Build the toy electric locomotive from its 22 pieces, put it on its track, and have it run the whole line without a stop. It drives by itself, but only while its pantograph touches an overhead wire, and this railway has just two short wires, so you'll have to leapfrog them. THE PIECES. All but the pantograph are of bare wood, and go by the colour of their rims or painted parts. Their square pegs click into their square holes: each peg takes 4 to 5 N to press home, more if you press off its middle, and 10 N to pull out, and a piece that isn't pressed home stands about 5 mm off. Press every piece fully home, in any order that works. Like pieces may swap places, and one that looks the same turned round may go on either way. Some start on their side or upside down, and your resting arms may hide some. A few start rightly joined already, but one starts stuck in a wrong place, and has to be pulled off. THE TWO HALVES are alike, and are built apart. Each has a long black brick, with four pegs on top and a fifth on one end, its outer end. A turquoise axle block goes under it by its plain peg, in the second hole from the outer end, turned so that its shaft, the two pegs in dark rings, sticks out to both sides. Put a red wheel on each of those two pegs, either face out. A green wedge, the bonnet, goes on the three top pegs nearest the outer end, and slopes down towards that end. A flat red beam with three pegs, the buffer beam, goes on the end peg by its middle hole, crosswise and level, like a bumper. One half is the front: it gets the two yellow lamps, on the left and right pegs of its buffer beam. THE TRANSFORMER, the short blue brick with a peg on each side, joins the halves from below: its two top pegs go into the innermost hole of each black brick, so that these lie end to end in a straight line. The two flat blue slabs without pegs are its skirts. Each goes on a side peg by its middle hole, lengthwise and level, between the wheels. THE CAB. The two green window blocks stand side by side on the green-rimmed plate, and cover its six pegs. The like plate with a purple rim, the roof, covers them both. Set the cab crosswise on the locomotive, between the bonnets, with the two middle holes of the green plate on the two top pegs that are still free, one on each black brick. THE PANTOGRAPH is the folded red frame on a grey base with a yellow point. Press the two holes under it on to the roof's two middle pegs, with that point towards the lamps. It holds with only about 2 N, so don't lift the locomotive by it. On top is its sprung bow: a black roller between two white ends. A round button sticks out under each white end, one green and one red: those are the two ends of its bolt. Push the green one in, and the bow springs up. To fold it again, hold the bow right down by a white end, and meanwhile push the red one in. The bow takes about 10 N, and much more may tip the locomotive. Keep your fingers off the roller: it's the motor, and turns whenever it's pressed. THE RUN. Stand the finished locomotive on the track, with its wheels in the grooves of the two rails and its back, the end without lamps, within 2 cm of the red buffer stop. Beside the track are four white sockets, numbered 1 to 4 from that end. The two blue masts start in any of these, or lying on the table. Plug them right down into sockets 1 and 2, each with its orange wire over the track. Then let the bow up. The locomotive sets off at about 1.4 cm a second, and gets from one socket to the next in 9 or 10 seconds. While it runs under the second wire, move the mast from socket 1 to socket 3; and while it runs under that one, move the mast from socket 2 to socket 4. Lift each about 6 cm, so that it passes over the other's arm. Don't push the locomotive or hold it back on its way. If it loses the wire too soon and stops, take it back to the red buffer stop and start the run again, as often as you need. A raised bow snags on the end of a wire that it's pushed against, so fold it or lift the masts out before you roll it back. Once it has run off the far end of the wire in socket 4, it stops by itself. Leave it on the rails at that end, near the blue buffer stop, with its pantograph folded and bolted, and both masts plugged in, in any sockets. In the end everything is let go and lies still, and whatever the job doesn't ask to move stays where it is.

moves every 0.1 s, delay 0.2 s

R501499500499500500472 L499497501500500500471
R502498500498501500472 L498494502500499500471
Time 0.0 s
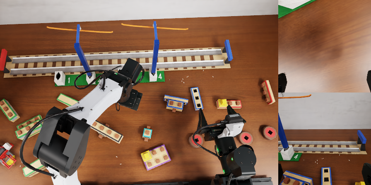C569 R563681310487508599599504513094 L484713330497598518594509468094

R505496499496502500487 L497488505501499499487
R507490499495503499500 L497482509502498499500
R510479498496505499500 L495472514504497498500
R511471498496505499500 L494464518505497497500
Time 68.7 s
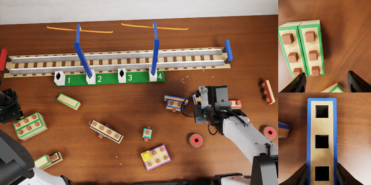C569 R562719320495592540599502510030 L391698313496600506459493591050

R480440525508512523490 L505449533521517511500
R478437523508512525490 L507448532521517511500
R478434520507512526490 L509446530520518511500
R477432517506512527490 L510445528520518512500
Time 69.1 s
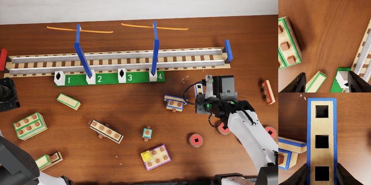C569 R559707325486589543599516498030 L391686323487596526473471592050

R477430513505512527490 L512442526520518513500
R477428510505512528490 L514440523520518513500
R478428506504511527490 L515438521520517513500
R479429502504510527490 L517437519520517513500
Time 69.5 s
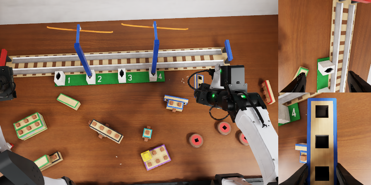C569 R554691327473585545591538485030 L393672332482587546493453588050

R480436501503508525490 L519437516519517514500
R481442499503507524490 L520437514519517514500
R481455500501507525490 L520440511518516514500
R481465500500507526490 L520444508516515513500
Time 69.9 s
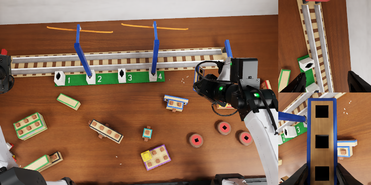C569 R549676326460578548578557473031 L397656338479575563512438577050

R480478502499507527490 L524452507514517513500
R479489503497506527490 L527458509513519513500
R479507497493504528490 L532466510510521513500
R481516495490504528490 L536472511509523514500
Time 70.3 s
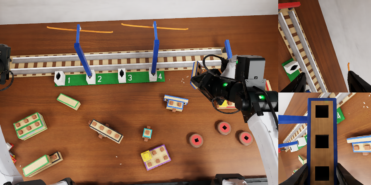C569 R544670328447567552560573467031 L402643341481562576530430565050

R481519490489503528490 L538476512508525515500
R481518488488502528490 L539479510508526515500
R482518484487501527490 L539483509508526515500
R483518482487500527490 L540486508508526515500
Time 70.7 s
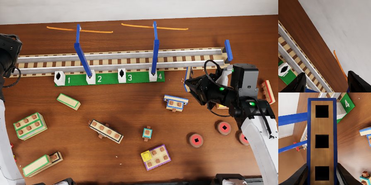C569 R539678327435556551538582457031 L411639346491556582551432552050

R484516480487499525490 L541491506506526514500
R485515478486498524490 L542497505505526514500
R487511479488498520490 L542500505506526514500
R489509480489497518490 L542503504506527514500
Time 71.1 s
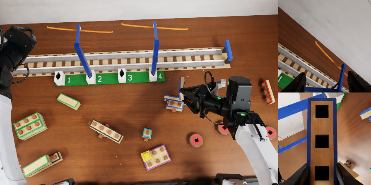C569 R535686323425545548516584448031 L422636350504551586571438533050

R492504484492497514490 L542506502505527513500
R493501487494497511490 L543505502506526513500
R495497492497497508490 L543507502507526513500
R496495495499497505490 L543509501507526513500
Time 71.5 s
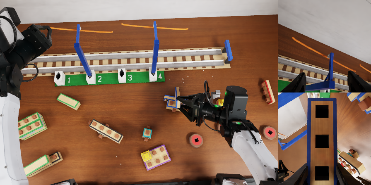C569 R532690317419538544504579439031 L434635353519547586584447511050

R497494498500498504490 L542510500507526513500
R498494498501498503490 L542510499507526513500
R498495498502498502490 L542512498507526512500
R498495498502497502490 L542512497508526512500
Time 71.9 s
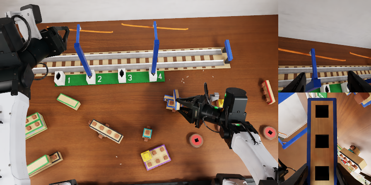C569 R532691316417536543501577436031 L446636354533544584590458486050

R498495498502497502490 L542511496509526511500
R498494499502497502490 L542511494510526511500
R498495499502498502490 L542511492511525511500
R498495499502498502490 L541511491511525511500
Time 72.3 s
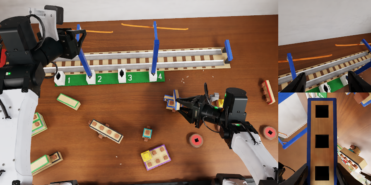C569 R532691316417536543501577436031 L458637354547542578588471462050

R498495499502498502490 L541511489511525510500
R498495499503498502490 L540511489512525509500
R498495499503498502490 L540511487512525509500
R498495498502497502490 L540511485513525509500
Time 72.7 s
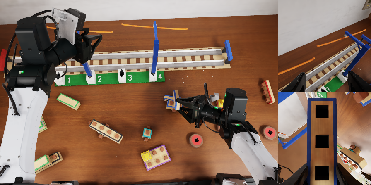C569 R532691316417536543500577436031 L469639353560539570579487440050

R498495498502497502490 L540510484514525508500
R498494499502497502490 L539510483514525507500
R498494499502498501490 L537514483514524507500
R498494499502498501490 L536517484515524506500
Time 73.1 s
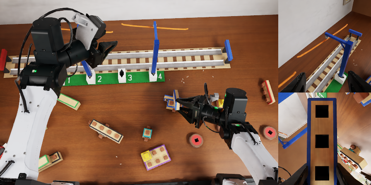C569 R532691316417536543500577436031 L481640350571536561564503423050

R498494500503498501490 L536526487516523506500
R498493500503498501490 L535535489516522505500
R498494500503498501490 L532543488515520504500
R498494500503498501490 L529546487515519504500
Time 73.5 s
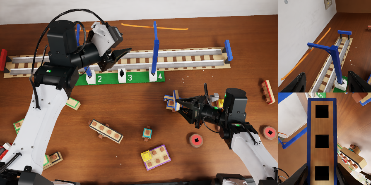C569 R532691316417536542500576435031 L491643348581531551546522414050

R498494500503498501490 L522538487511516503500
R498493500503498501490 L521537484511515502500
R498493500503498501490 L520538481513515501500
R498494500503498501490 L519538480510514501500
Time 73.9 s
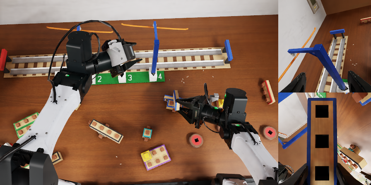C569 R532691316417536542500576435031 L499655347587526542531538413050

R498494500503498501490 L518542476509514502500
R498494500503498501490 L518540473512514502500
R498494500503498501490 L517536473511514501500
R498494500503498501490 L515538469511514501500
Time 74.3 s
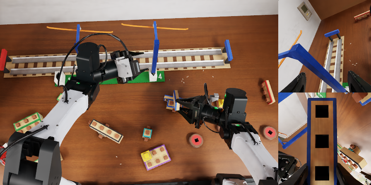C569 R532691316417536542500576435031 L505666344591521536521551417050

R498494500503498501490 L514537466512514501500
R499495500502498501490 L512535465510513501500
R499496500 L511534463511513501500
R500496501 L510531462512513501500
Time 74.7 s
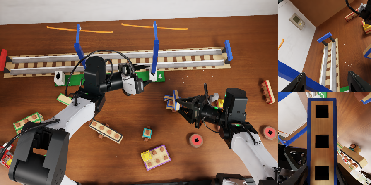C569 R531690316416535542500577436031 L509676337594517529512564424050

R500497501 L508526466508511501500
R500497501 L506523468507510501500
R500497502 L504518470507509500500
R500497502 L504517472505509500500
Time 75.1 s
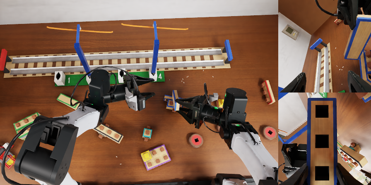C569 R531690315416534541500577436031 L512683329596515522505573432050

R500497502 L507516477503508500500
R500497502 L510512482502506500500
R500497501 L510511484501505500500
R500497501 L508510486500504500500
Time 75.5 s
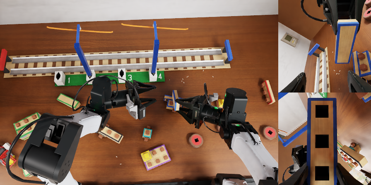C569 R531690315416534541500577436031 L514687324598513518501578438050

R500497502 L507509489
R500497502 L507509491
R501497502 L508508493
R501497502 L506507495
